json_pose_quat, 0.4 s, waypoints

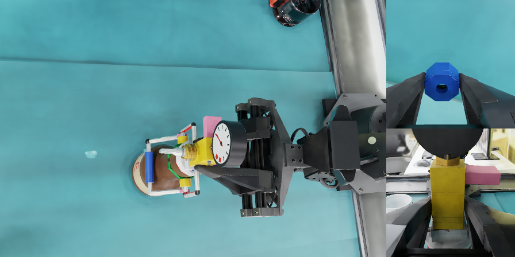R -43 -19 212, 7 99 10, 100 -7 -1, 25. L 310 41 63, 0 0 -100, -31 95 0, 29. Camera -114 199 696, 19 -38 -90, -9 -92 37
{"right": {"position": [-0.043, -0.019, 0.212], "rotation": [0.508, -0.491, -0.456, -0.542], "gripper": 0.025}, "left": {"position": [0.310, 0.041, 0.063], "rotation": [0.000, 0.158, -0.987, 0.001], "gripper": 0.029}}

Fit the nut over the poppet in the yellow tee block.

{"right": {"gripper": 0.000}, "left": {"position": [0.253, 0.003, 0.107], "rotation": [0.006, 0.451, -0.884, 0.123], "gripper": 0.000}}
